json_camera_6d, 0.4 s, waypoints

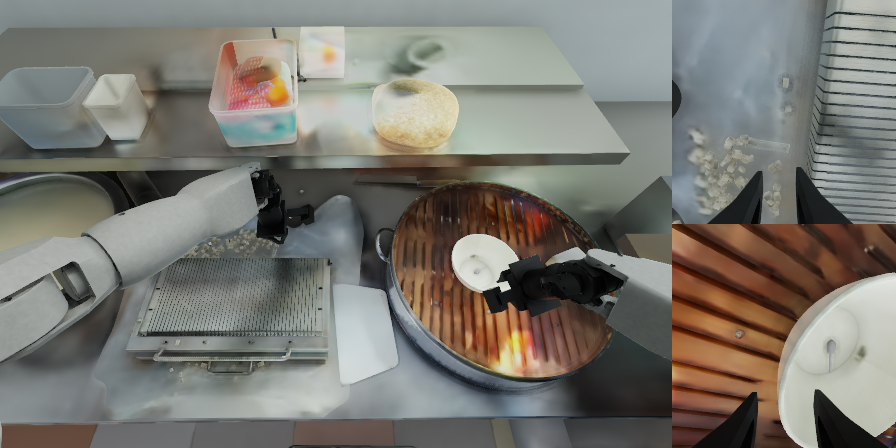R 366 139 711, -13 28 95, -31 -92 23, 35. L -149 37 874, 9 58 81, 7 81 -58, 20. Base. Camera 849, 0 -57 -82
{"right": {"position": [0.366, 0.139, 0.711], "rotation": [-0.943, 0.266, -0.203, -0.309, -0.923, 0.229], "gripper": 0.035}, "left": {"position": [-0.149, 0.037, 0.874], "rotation": [0.994, -0.107, -0.034, 0.067, 0.811, -0.582], "gripper": 0.020}, "base": [0.000, 0.000, 0.000]}

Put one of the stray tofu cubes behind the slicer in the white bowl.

{"right": {"position": [0.399, 0.121, 0.651], "rotation": [-0.980, -0.050, -0.193, -0.008, -0.958, 0.285], "gripper": 0.036}, "left": {"position": [-0.111, 0.072, 0.930], "rotation": [0.966, -0.133, -0.221, -0.070, 0.690, -0.720], "gripper": 0.020}, "base": [0.000, 0.000, -0.002]}
